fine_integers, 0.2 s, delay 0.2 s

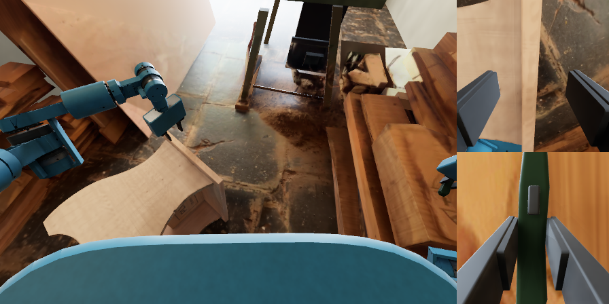R 358 -742 666, 27 -29 -92, -74 -68 0, 21. L 608 215 656, 13 -3 -99, 73 -67 11, 54. Base. Camera 65 -1 1262, 59 0 -81, -2 -100 -1
35831,-74238,66599,26792,-11778,5538,2065,60785,21484,65648,28003,12340,1658,5415,0,0,0

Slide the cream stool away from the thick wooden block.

35762,-74250,66164,26795,-11775,5520,0,60781,21455,65639,28006,12329,1658,5408,-1,0,-1
